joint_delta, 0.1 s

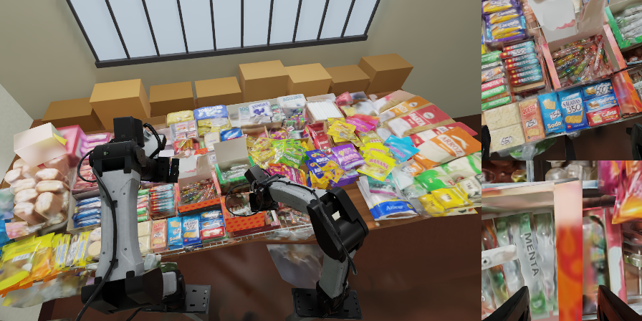R joints 35 107 68 -38 6 26, 325 -38 137, 26 4 -97, 14 -99 0, 48. L joints 12 76 98 -83 6 11, 277 282 416, 49 0 -87, 0 -100 0, 98. Camera -122 31 971, 63 2 -78, 3 -100 0

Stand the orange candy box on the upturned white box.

R489527494529500497499 L500500500500500500501
